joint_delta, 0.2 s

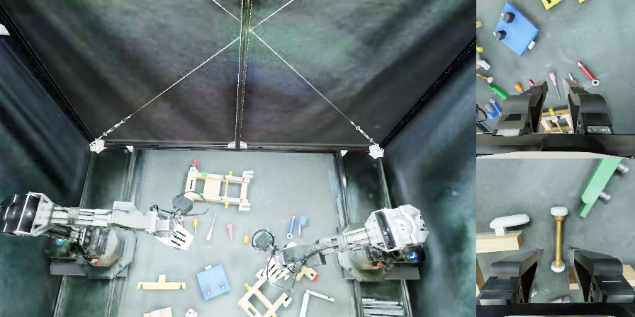R joints 10 5 34 0 49 56, -62 -150 41, 0 2 -100, 70 -72 -1, 30. L joints 0 -21 32 0 66 -63, -5 186 187, 0 -22 -98, 47 86 -19, 20. Camera -215 28 1236, 44 -2 -90, 1 -100 3

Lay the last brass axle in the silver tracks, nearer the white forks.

R498529514500463497499 L500500500500500500501
